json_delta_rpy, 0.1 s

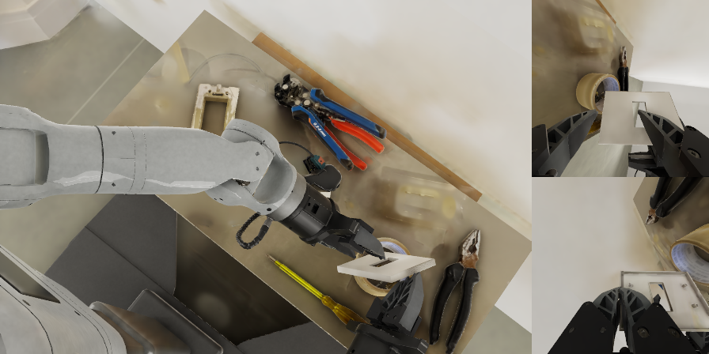R 337 -274 177, 99 14 -10, -15 53 -84, 2. L 337 -203 106, 15 -82 -55, 15 -54 83, 64. Camera 133 -180 1105, 20 16 -97, 63 -78 0

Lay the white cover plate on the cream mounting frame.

{"right": {"grip": 0.00}, "left": {"position": {"x": 0.1, "y": -2.3, "z": -0.8}, "rotation": {"roll": -0.5, "pitch": 0.1, "yaw": 0.5}, "grip": 0.80}}
